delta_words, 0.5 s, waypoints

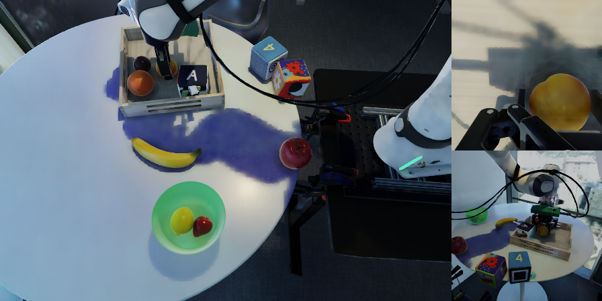R -162 648 598, 3 100 0, 17 -1 -99, 72. Camera 676, 1 89 45, 100 -1 0

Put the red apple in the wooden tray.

R right 12 up 78 near 18 cw 1 tipleft 2 open 16
